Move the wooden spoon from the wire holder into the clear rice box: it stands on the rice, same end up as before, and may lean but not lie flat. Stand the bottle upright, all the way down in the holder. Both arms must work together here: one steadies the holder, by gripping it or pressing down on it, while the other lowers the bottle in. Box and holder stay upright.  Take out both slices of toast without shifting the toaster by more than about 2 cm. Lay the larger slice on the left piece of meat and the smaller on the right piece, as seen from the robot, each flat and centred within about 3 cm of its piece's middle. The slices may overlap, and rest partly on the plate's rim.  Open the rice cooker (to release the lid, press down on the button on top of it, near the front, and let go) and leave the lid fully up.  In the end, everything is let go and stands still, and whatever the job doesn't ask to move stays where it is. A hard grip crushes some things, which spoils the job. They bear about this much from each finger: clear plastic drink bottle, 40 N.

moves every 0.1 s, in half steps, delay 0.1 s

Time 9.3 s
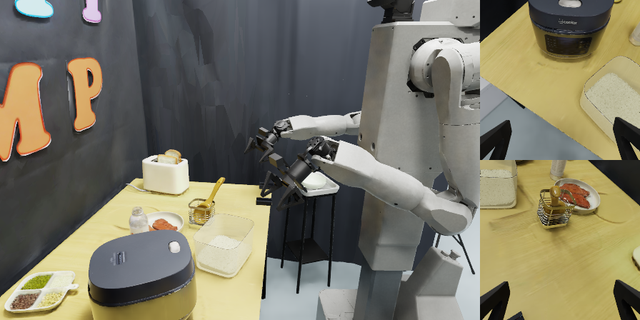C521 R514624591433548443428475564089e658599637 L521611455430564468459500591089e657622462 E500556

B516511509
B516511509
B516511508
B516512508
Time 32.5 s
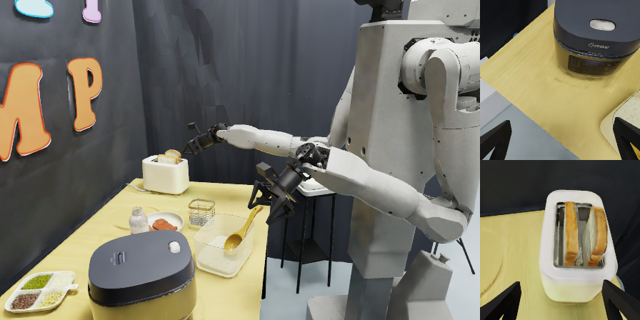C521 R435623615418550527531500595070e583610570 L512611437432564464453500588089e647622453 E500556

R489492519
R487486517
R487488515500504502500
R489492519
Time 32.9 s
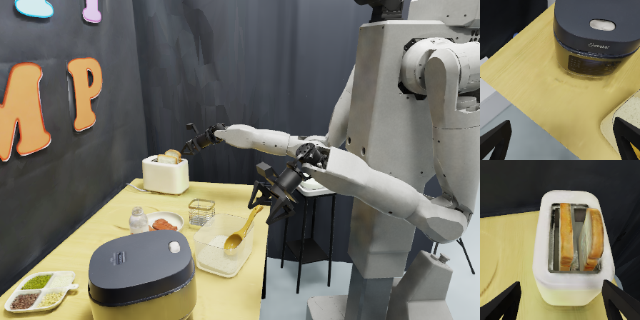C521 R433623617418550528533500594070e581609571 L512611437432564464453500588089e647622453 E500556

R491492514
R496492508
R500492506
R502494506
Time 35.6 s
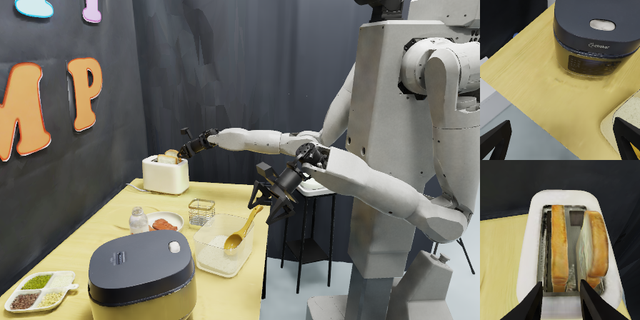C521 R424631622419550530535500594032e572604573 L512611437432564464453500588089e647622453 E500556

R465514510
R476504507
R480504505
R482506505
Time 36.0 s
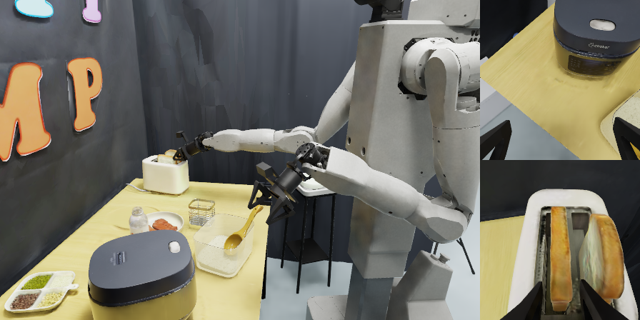C521 R418634624418549530535501594032e566599575 L512611437432564464453500588089e647622453 E500556

R484506503
R486502505
R486502505
R486502503
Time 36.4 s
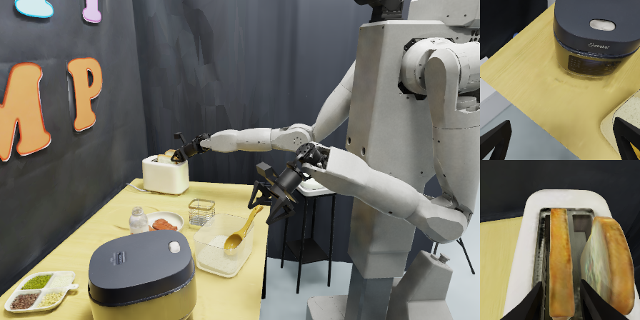C521 R416637625419550530535501594032e563596575 L512611437432564464453500588089e647622453 E500556

R486502501
R490498501
R494496500
R498496500
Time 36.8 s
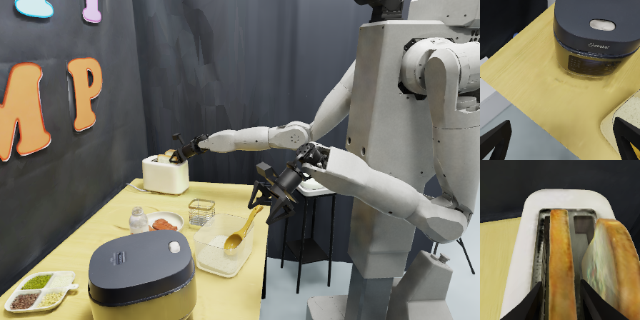C521 R414638625418550530535501594032e561594576 L512611437432564464453500588089e647622453 E500556

hold
hold
R500498498502500498495
R500498498502500498495
R500496498500500500491
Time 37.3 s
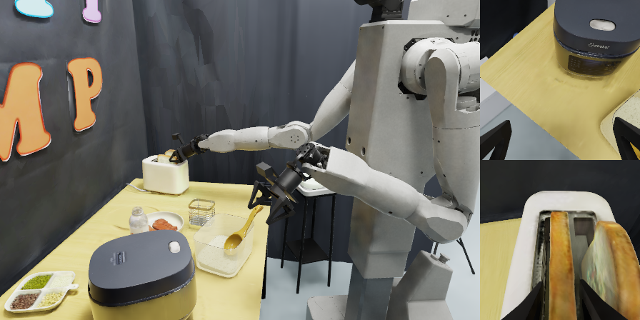C521 R414637625418550530534500594029e561594576 L512611437432564464453500588089e647622453 E500556

R500496500500500500491
R500498500500500500491
R500498500500500500491
R500498500500500500492
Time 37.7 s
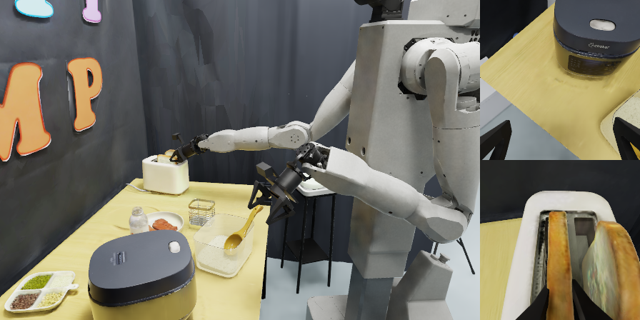C521 R414637625418550530534500594016e561594576 L512611437432564464453500588089e647622453 E500556

R500498500500500500493
R500498500500500500494
R500498500500500500494
R500496500500500500495
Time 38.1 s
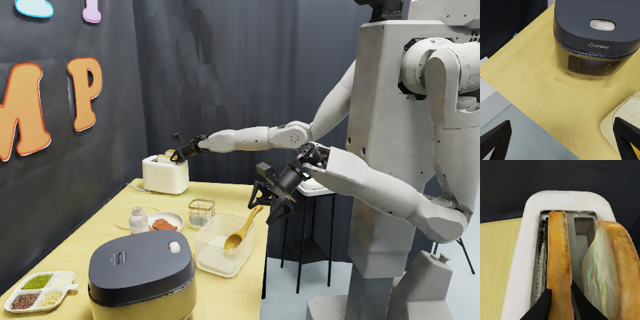C521 R414638625418550530534500594014e561594576 L512611437432564464453500588089e647622453 E500556

R500496500500500500505
R500468500
R500442500
R498412500
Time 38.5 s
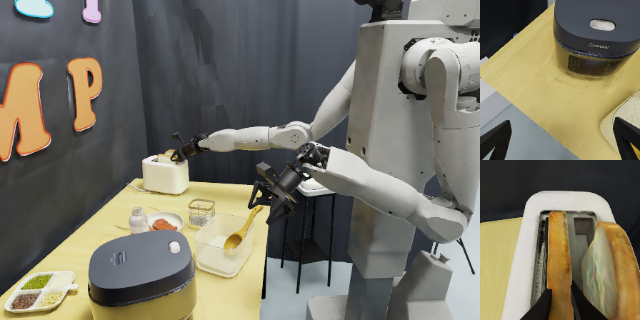C521 R414635625419550530534500594013e561594576 L512611437432564464453500588089e647622453 E500556

R498400498
R500398498
R500400498
R511424479506494498500
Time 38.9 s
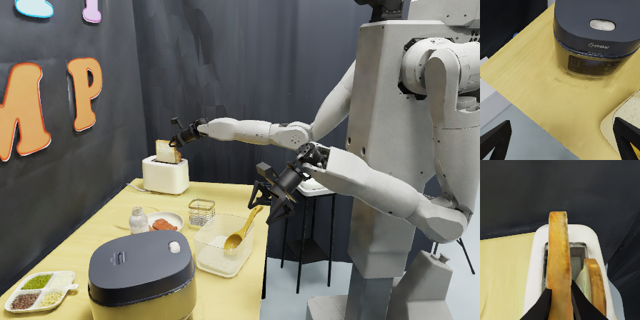C521 R414614625419550530534499594014e562596576 L512611437432564464453500588089e647622453 E500556

R522446459514488497500
R531474442520482497500
R543518438522482493500
R543534454518486493500
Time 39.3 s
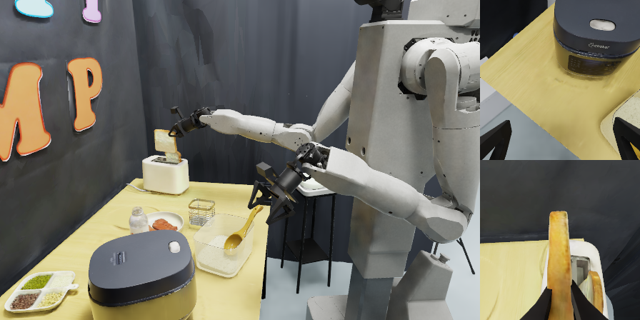C521 R417604616416546528526489596014e566599577 L512611437432564464453500588089e647622453 E500556

R541530454518486493500
R539516448520482493500
R533502454518484497500
R533506454518486497500
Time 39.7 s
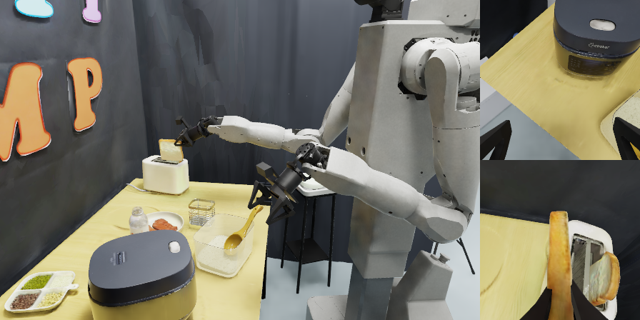C521 R425610603415547523511474596014e578606580 L512611437432564464453500588089e647622453 E500556

R537512450522484495500
R535510454518484495500
R535520452518484495500
R533518450522484495500
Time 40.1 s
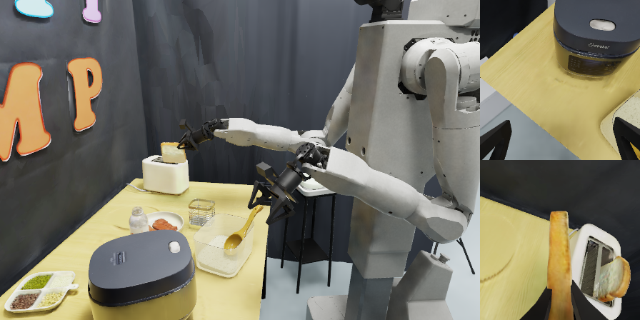C521 R431612593413546520500461592014e584608584 L512611437432564464453500588089e647622453 E500556

R526512457518486495500
R521512451518484495500
R519514445522482495500
R516510459518486497500
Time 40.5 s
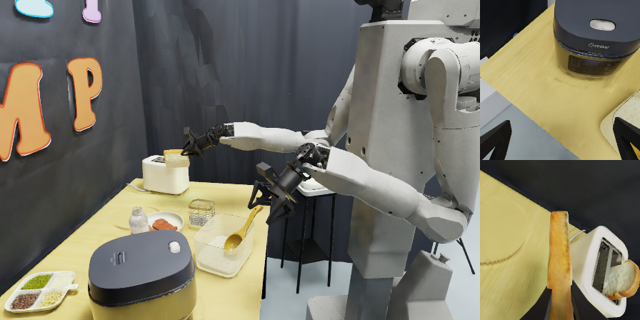C521 R435616581413546516488447584014e588609589 L512611437432564464453500588089e647622453 E500556

R512512455518486497500
R511520449522482495500
R508516456518486497500
R500514456518486499500e496498496
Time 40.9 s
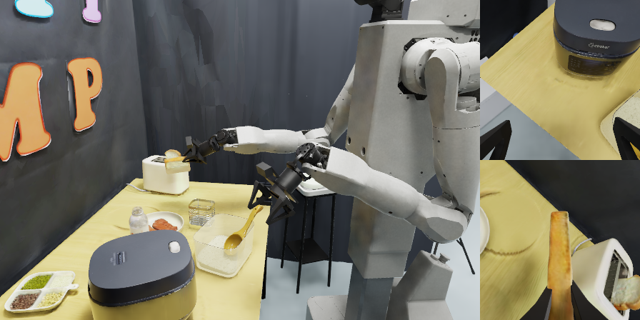C521 R439622570413548512476438575014e589609592 L512611437432564464453500588089e647622453 E500556

R493512450522486501500e491496489
R493514444516486501500
R492520433516484501500
R485522439520484501500
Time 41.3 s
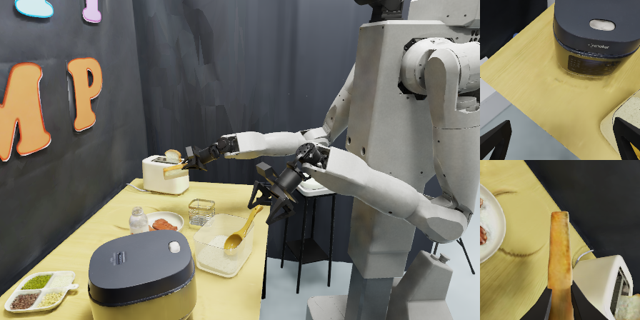C521 R438625560411545510470428562014e587608591 L512611438432564464453500588089e647622453 E500556

R481518449518486499500
R475514449518486501500
R469516446520484501500e468488470
R469518444518486501500e466488466
